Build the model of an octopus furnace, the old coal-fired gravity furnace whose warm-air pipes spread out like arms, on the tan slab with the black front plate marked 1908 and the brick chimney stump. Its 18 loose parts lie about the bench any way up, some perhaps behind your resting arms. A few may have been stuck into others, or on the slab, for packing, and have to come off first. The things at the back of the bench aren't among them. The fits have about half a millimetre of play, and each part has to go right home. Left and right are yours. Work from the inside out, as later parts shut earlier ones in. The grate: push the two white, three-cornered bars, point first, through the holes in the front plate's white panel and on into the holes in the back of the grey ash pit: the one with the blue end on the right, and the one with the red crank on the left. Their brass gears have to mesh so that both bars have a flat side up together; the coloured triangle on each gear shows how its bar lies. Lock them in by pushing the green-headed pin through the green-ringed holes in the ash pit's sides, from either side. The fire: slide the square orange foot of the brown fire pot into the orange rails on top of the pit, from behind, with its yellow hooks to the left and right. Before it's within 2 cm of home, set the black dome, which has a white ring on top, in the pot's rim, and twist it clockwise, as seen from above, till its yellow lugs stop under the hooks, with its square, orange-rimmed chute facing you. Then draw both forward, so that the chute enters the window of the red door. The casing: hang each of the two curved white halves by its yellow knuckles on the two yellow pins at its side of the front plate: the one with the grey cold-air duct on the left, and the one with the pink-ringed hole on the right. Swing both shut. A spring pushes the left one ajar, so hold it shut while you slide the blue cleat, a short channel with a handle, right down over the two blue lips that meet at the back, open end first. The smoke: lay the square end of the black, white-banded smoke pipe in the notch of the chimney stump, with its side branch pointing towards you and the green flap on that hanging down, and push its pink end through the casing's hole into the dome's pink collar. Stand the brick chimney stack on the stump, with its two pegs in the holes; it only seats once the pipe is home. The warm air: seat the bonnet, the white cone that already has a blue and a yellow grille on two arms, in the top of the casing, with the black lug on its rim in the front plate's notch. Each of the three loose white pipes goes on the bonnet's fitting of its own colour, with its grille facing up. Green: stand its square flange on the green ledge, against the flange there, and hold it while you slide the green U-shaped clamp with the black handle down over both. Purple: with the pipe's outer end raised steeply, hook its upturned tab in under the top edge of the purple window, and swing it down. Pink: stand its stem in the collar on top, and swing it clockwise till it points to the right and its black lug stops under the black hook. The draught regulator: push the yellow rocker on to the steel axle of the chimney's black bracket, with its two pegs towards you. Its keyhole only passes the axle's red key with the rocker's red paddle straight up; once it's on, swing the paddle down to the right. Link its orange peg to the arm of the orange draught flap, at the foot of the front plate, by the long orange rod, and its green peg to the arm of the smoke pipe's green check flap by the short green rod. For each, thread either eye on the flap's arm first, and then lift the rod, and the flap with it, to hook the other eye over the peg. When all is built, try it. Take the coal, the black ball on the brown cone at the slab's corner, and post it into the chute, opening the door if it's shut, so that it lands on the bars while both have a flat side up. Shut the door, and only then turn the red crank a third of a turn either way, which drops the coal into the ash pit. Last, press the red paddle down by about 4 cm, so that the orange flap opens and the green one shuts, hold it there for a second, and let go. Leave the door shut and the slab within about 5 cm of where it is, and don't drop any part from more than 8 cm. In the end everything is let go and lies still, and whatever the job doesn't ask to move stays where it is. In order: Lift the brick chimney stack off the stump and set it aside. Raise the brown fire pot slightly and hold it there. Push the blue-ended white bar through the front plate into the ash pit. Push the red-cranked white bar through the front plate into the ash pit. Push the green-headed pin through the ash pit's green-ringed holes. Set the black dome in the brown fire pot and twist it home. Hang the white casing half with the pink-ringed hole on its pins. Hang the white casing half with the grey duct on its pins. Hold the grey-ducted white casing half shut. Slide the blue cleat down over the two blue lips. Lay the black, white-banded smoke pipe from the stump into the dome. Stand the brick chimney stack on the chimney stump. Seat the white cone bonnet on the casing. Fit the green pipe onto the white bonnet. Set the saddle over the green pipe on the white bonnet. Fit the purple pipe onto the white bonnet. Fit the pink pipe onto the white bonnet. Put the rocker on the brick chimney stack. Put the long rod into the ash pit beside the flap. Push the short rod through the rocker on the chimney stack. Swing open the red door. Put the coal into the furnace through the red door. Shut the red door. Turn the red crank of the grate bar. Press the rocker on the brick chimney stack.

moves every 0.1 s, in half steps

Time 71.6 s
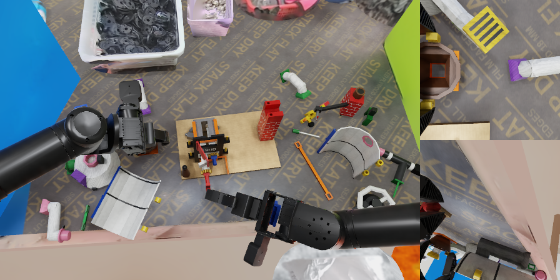C566 R503710308424551539442419492012e614624267 L460708344497597526599500513089e402626274

R499500512
R499498508
R499498510
R497498512
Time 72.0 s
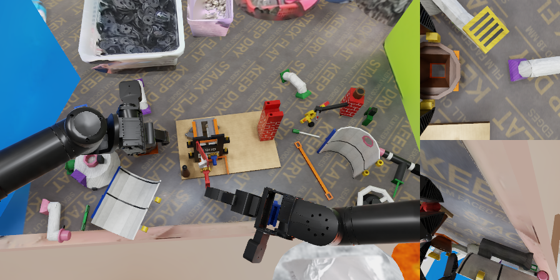C566 R503710309423551539442419492012e613624268 L460708344497597526599500513089e402626274

R499498514
R499498510
R499498510
R497498512
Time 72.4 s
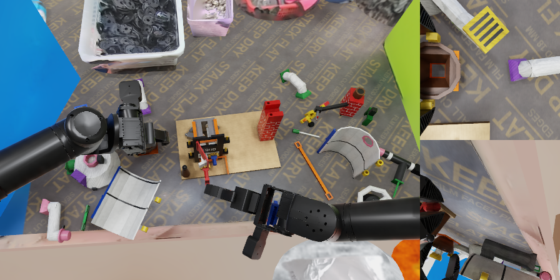C566 R503710312423551539442419492012e613623269 L460708344497597526599500513089e402626274

R499498514
R499498510
R499498510
R497498512
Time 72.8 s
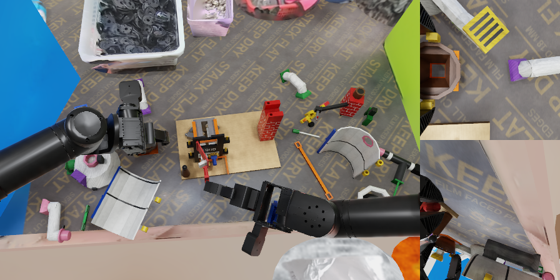C566 R503710314423551539442419492012e612623269 L460708344497597526599500513089e402626274

R499498514
R499498510
R499498510
R499498512
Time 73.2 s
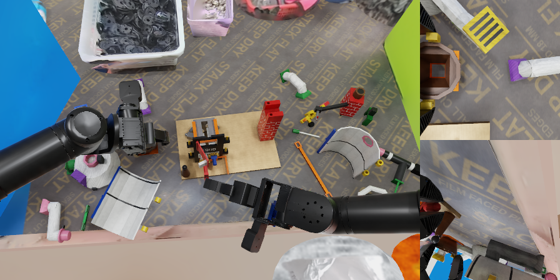C566 R502710316423551539442419492012e611623270 L460708344497597526599500513089e402626274

R499498514
R499498512
R499498510
R499498512
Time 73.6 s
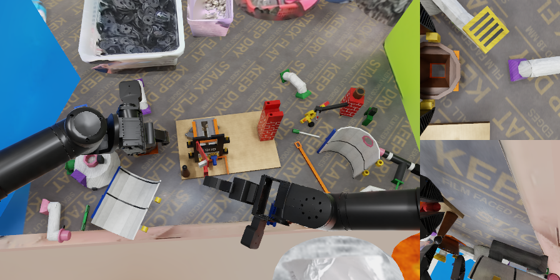C566 R502710317423551539442419492012e610623271 L460708344497597526599500513089e402626274

R499498514
R499500514
R501500510
R500500500
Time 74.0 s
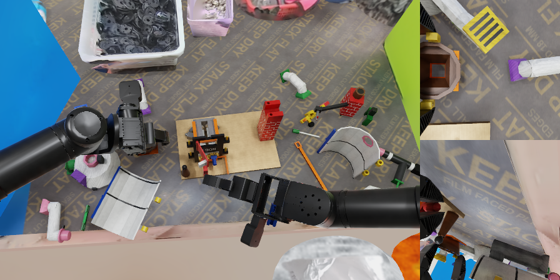C566 R502710318423551539442419492012e610623271 L460708344497597526599500513089e402626274

R500500500500500500490
hold
hold
hold
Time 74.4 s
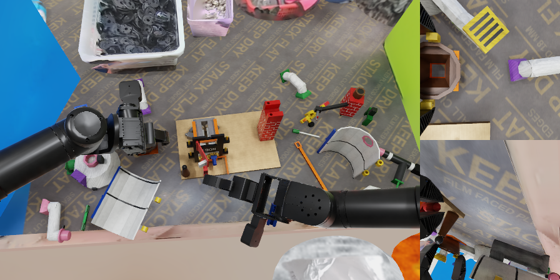C566 R502710318423551539442419492012e610623271 L460708344497597526599500513089e402626274

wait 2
R500498502500502500490
R500498506
R499498512
R499498512
R500500500500500500490
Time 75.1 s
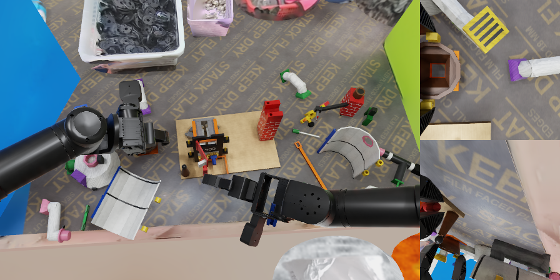C566 R501709318423551538443418493012e610623271 L460708344497597526599500513089e402626274

R500500500
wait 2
R500500498
R502500496
R502498496
R502498496502502500490
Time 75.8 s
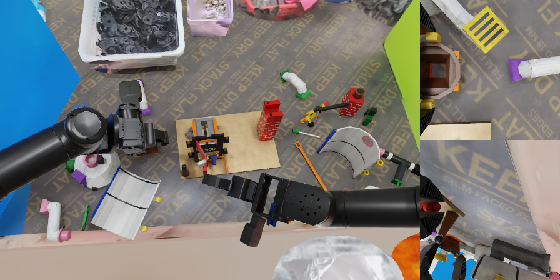C566 R502709318423551539442419493012e610623271 L460708344497597526599500513089e402626274

R500500502
R500500506
R499500510
R499498512
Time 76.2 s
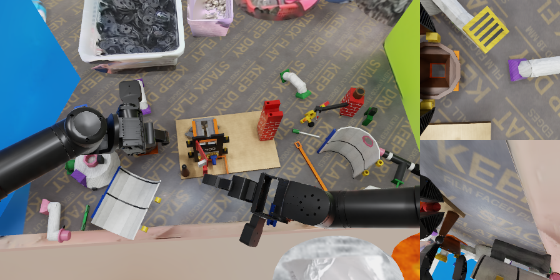C566 R501709319423551539443418493012e610623271 L460708344497597526599500513089e402626274

R499498512
R500500500500500500490
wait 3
R500500498500500502490
R500498494500500504490
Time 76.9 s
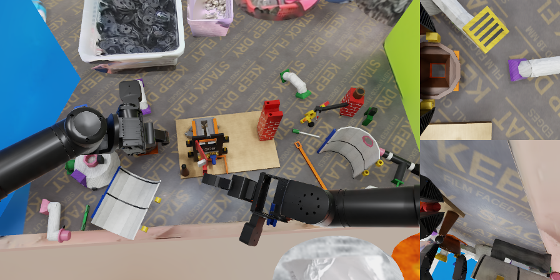C566 R501709319423550539443418493012e610623271 L460708344497597526599500513089e402626274

R500500496
hold
R500498498501502508490
R498496498499502512490
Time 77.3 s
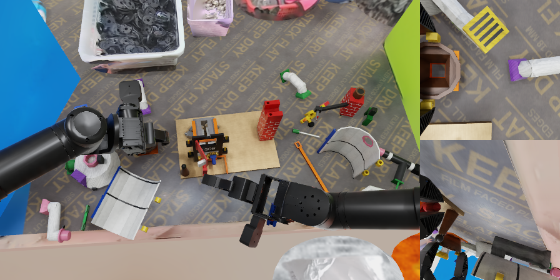C566 R501709318421547539446416493012e610624271 L460708344497597526599500513089e402626274

R498498504499500508490
R499498510
R499498512
R499498512
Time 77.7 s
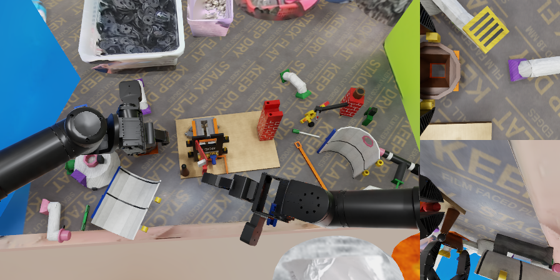C566 R501709319420546539448415494012e610625271 L460708344497597526599500513089e402626274

R499498508
R500498504
R500498504
R500498504
R500498504
R500498504
R500498504
R500498504
R500498504502502500516
R500498504502502500516
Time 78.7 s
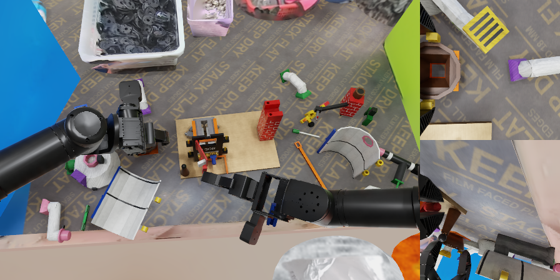C566 R501709320420545539448415493017e610625271 L460708344497597526599500513089e402626274

R500498504500500500514
R500502498498500500506
hold
hold
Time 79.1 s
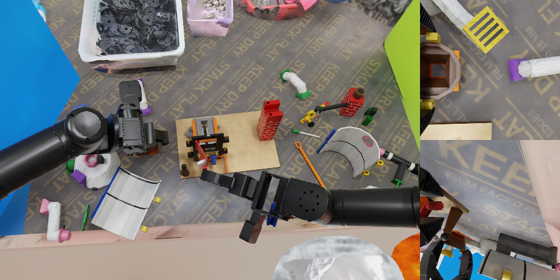C566 R501709321420545540448415493027e610625271 L460708344497597526599500513089e402626274

hold
hold
R508498494
R517492489
R523490489
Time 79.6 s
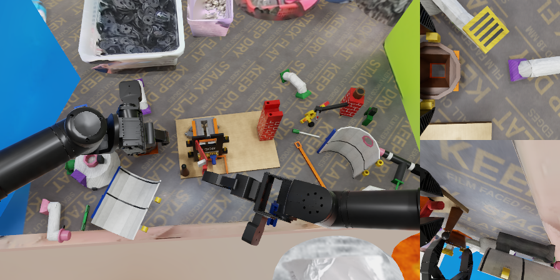C566 R502708319420545540449414494027e611624270 L460708344497597526599500513089e402626274

R519490491
R516492493
R514494493
R514496495
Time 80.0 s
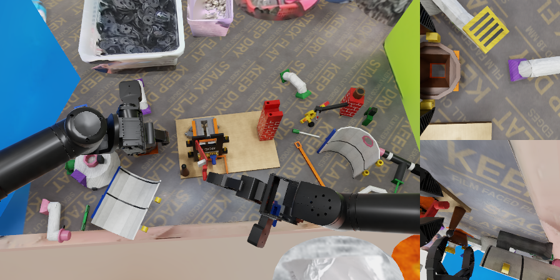C566 R505706318420545540449414494027e614623267 L460708344497597526599500513089e402626274

R512496495
R512496495
R512496493
R510498495
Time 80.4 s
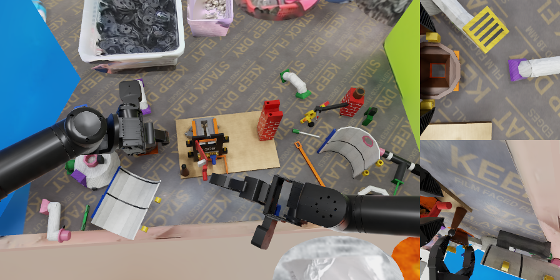C566 R507705317420545540449414494027e616622266 L460708344497597526599500513089e402626274

R504500500
hold
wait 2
R512500495502492494500
R522500493505486488500
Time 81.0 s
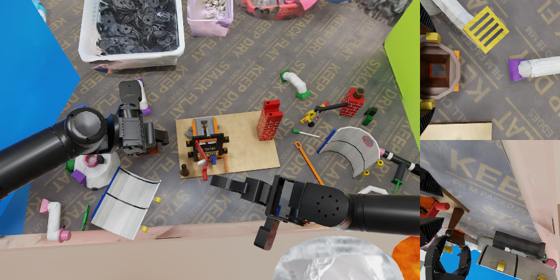C566 R508705316420547536447416491027e616620265 L460708344497597526599500513089e402626274

R540500495507480480509
R547500489508474475509
R552498497510474475507
R550498497508474475500
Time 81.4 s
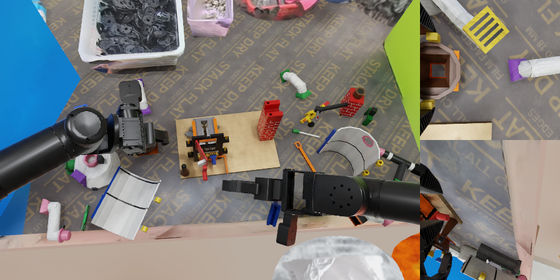C566 R517705313422558524437426476035e617612264 L460708344497597526599500513089e402626274

R551498511508474473500
R550498523510472473500
R550496531510472473500
R550498533508472473500e477472517
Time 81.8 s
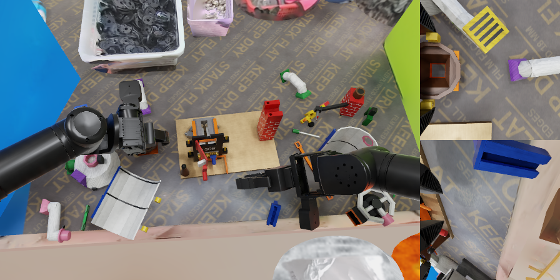C566 R527706315431571512431441458035e614604267 L460708344497597526599500513089e402626274

R548496535508472475500e475476520
R544494537508474475500
R546494537510474475500
R548496537510472475500
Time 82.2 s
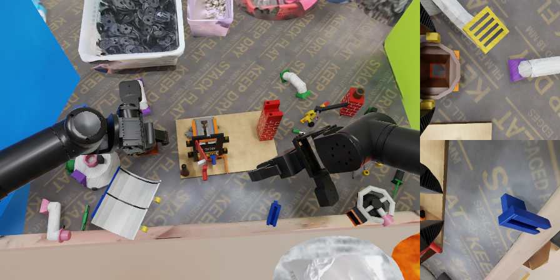C566 R536705322443582504432456441035e607599271 L460708344497597526599500513089e402626274

R551498539508472473500
R549498541508472473500
R549498543508472473500
R549498543508474473500
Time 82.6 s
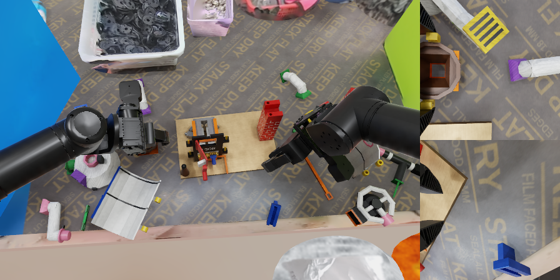C566 R546705329459591499440472425035e598594276 L460708344497597526599500513089e402626274

R549498545508474475500
R549498543508472475500
R549498551508472473500
R546496559508474475500
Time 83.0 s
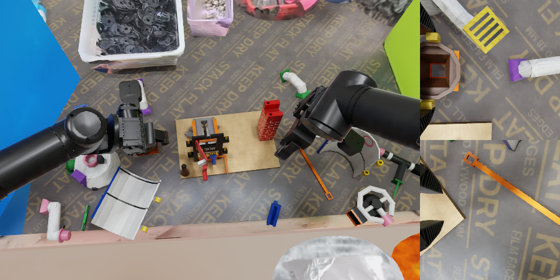C566 R555705337475597498451485414035e590593280 L460708344497597526599500513089e402626274

R529500540505486486500
R528504538503486486500
R531504546503482484500
R529502550505484484500e473526516
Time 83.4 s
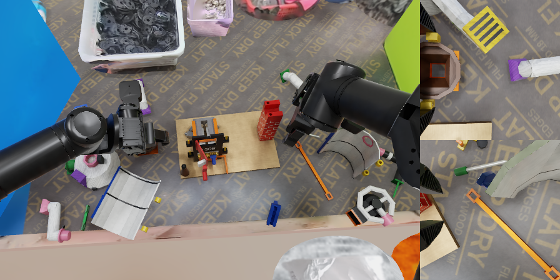C566 R562704348489599499463495407035e582595283 L460708344497597526599500513089e402626274

R520504529503492492500e493520508
R509502521502494494500
R512500525501490492500
R514502525501490492500
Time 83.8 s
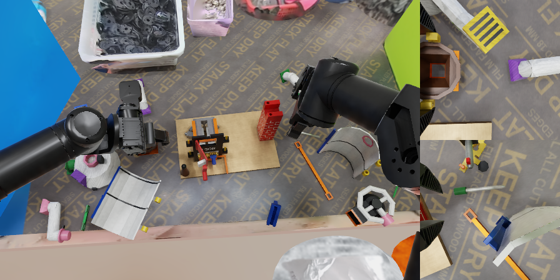C566 R565704354494600501469499405035e579598285 L460708344497597526599500513089e402626274

R515504519502494494500
R511504515502496496500
R509502511500496496500
R509502509500496496500e504516502
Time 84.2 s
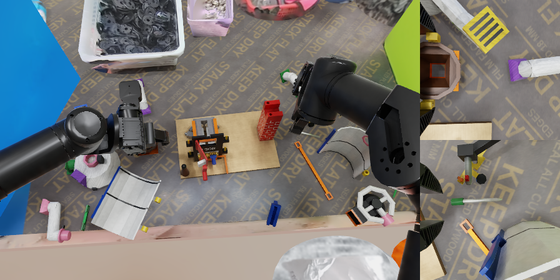C566 R567704357498600501472501404035e578600286 L460708344497597526599500513089e402626274

R507502510500496496500e506516502
R501504508500498500500
R503502510502496498500
R502502506
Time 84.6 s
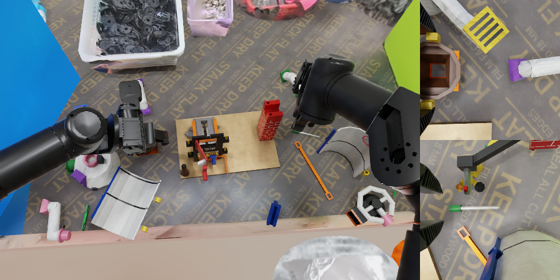C566 R568704359500600502475502403035e578602286 L460708344497597526599500513089e402626274

hold
R502504498
hold
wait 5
R500510500
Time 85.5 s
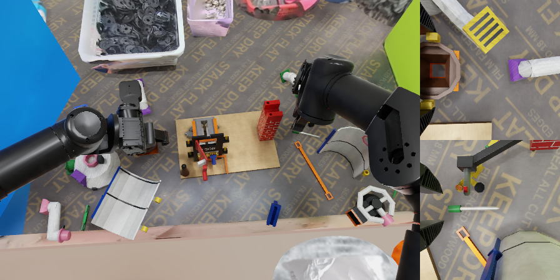C566 R568705359500600502475502403035e578602286 L460708344497597526599500513089e402626274

R498520500
R498528500
R496530500
R496526500500500498500
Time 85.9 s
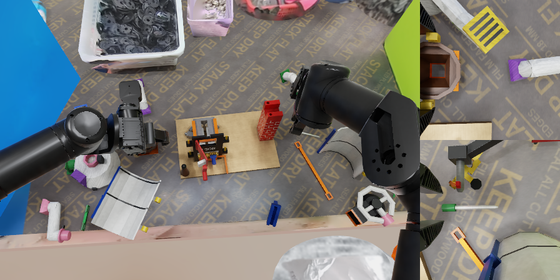C566 R568710359501600502475502403035e577606287 L460708344497597526599500513089e402626274

R496514502
R498510502e504518502
R500512502e510520499
R494514498
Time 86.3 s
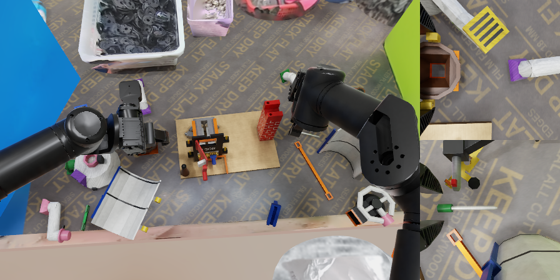C566 R568713359502600502475502403035e578609287 L460708344497597526599500513089e402626274

R494512500
R500510502
R498512502
R496510502
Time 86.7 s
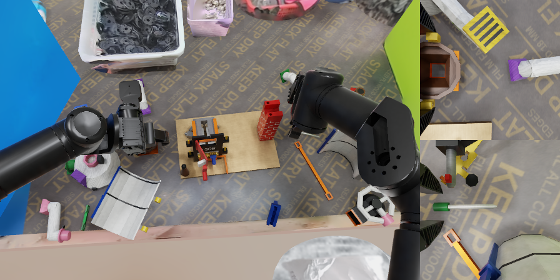C566 R569716359501600502475502403035e577611287 L460708344497597526599500513089e402626274

R496504502500500502464
R496498504500500502464
R498498504500500500474
R496498502500500500489
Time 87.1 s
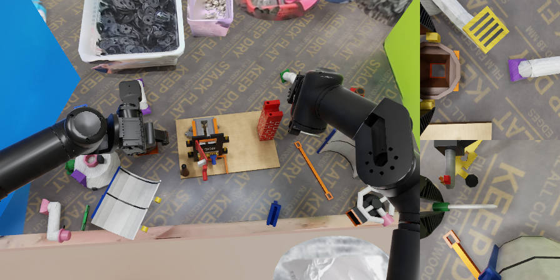C566 R568716359501600502475502403011e577611287 L460708344497597526599500513089e402626274

R496498500500500500489
R498498500500502500489
hold
hold
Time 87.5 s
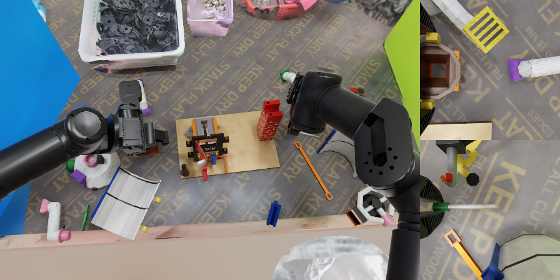C566 R568716359501600501475502403011e577611287 L460708344497597526599500513089e402626274

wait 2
R500474500502500502490
R500448498
R498412494505502512490
R489394485505502520490
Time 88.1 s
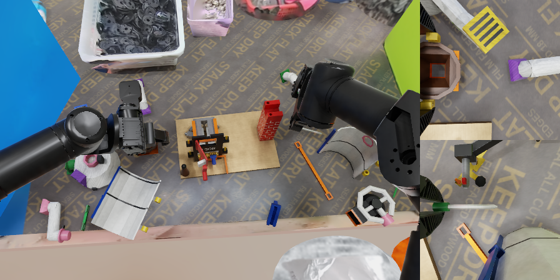C566 R567704358495600503474502404011e583602284 L460708344497597526599500513089e402626274

R491382481507504524490
R482384475508504528490
R484384475510504529490
R484384475510504527490
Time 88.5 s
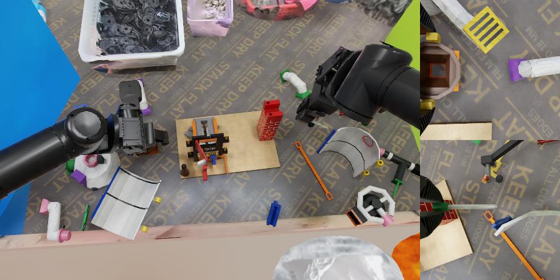C566 R565681353477597509470502405011e598589274 L460708344497597526599500513089e402626274

R481392477512506529490
R479400479512510533490e572486437
R481420483512514535490e570504441
R477434487510516535490
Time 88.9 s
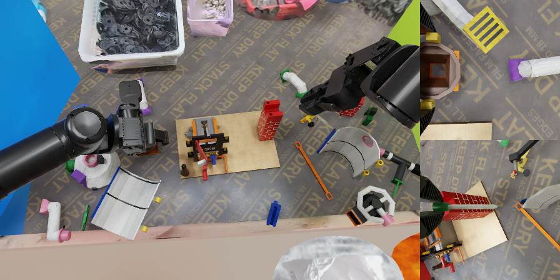C566 R561663349456588520461501408011e611586262 L460708344497597526599500513089e402626274

R481446487510516533490
R483446489510516533490
R481454489510520531490
R479458491508522530490
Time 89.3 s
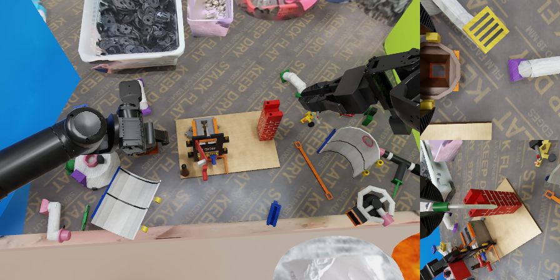C566 R557653348441574533448497414011e621590253 L460708344497597526599500513089e402626274

R481464489506522530490
R484468493506524528490
R484472493504526528490
R482470493504524528490
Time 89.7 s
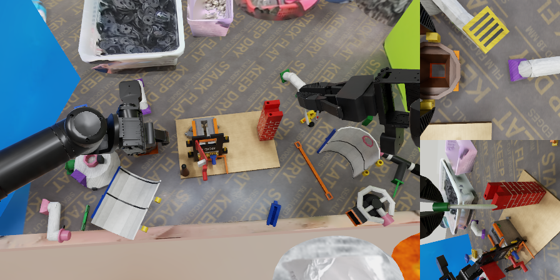C566 R554646347435560547435488425011e627595245 L460708344497597526599500513089e402626274

R484476495504526526490
R484484495500528524490
R482492493498530524490
R484492495498530524490e516536475
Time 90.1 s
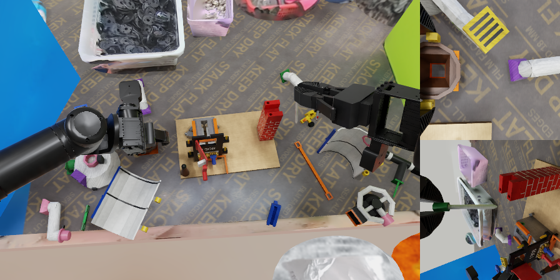C566 R552642347437549560424477439011e631600240 L460708344497597526599500513089e402626274

R484494493495528522490
R484494495495528522490
R482500495491530521490
R484506495489530521490
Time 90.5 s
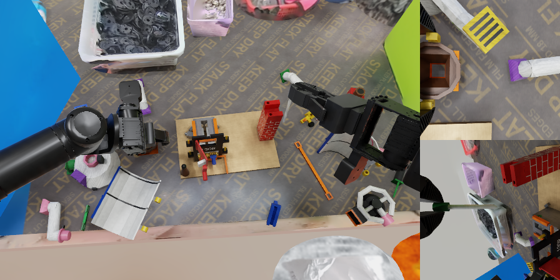C566 R549641347445542572417463458011e633605236 L460708344497597526599500513089e402626274

R482508495489530519490
R484512497487530517490
R482514495485530517490
R482514495485530517490
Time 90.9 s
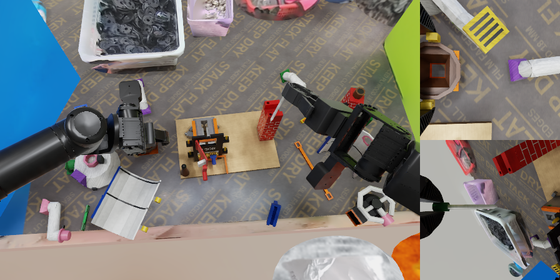C566 R547641348459542581416447485011e632606238 L460708344497597526599500513089e402626274

R482518495483528515490
R482520497481528515490
R482520501481528513490e483502543
R482524499479528513490e479504547
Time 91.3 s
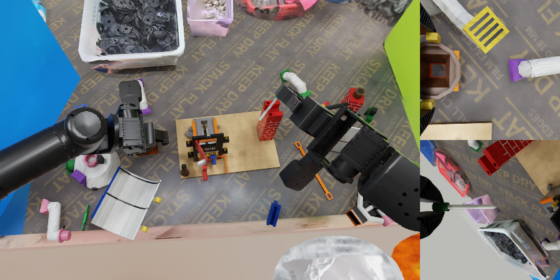C566 R544645348472549583422438510011e629605246 L460708344497597526599500513089e402626274

R482524501479528513490
R482524501479528513490
R482526501479526513490
R482528501477526511490
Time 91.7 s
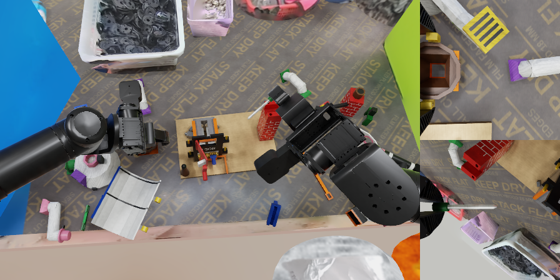C566 R542649349483558579432435533011e624604255 L460708344497597526599500513089e402626274

R484532505475526512490
R485534509475524512490
R489538509473524510490
R489538509473524510490
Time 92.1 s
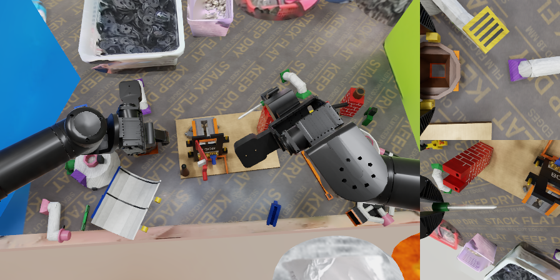C566 R539657350492573567446440559011e615603266 L460708344497597526599500513089e402626274

R487538511473524510490
R487542511473526510490
R489554513473524510490
R489568515473520510490e462540534
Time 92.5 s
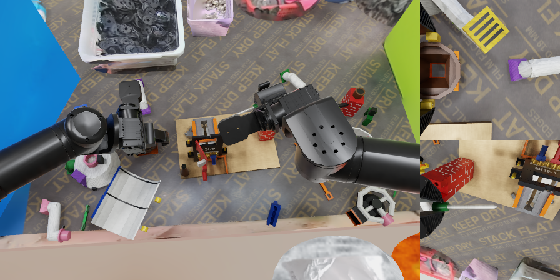C566 R536667352497585553462450578011e606606274 L460708344497597526599500513089e402626274

R497552512480514505490e475536522
R495554512480512505490
R493562514478512507490
R495568512478512507490
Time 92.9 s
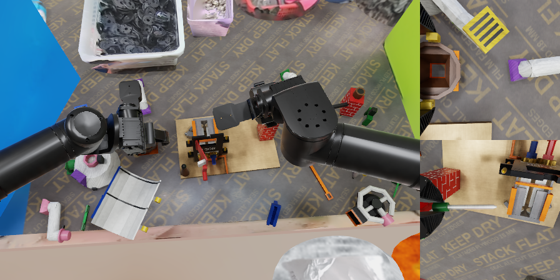C566 R535678355497592540471461587011e600613278 L460708344497597526599500513089e402626274

R495568514478514505490
R493570514478514505490
R493566512478512505490
R501542508486508503490
